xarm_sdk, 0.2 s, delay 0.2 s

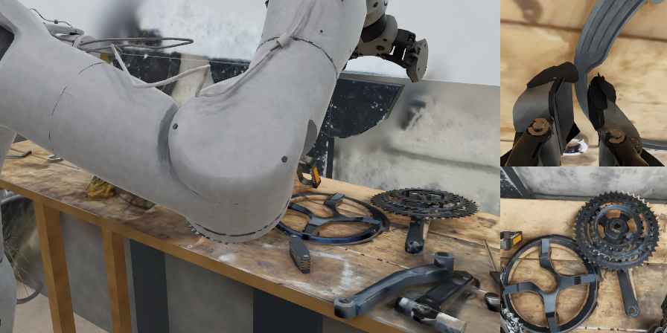R 555 -351 267, 77 19 -61, 26 -97 3, 120. L 369 393 12, -1 -1 -100, 37 -93 1, 7. Camera -110 -767 360, 64 70 -32, 74 -67 0
right.set_servo_cartesian([555.4, -351.4, 267.1, 177.5, -52.2, 16.8])
right.set_gripper_position(850)
left.set_servo_cartesian([369.0, 392.7, 12.1, 179.7, 0.6, 21.8])
left.set_gripper_position(50)

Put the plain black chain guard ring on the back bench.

right.set_servo_cartesian([575.9, -357.1, 238.8, 177.4, -50.1, 16.4])
left.set_servo_cartesian([376.8, 382.6, 54.1, 179.8, 0.6, 21.9])
left.set_gripper_position(0)
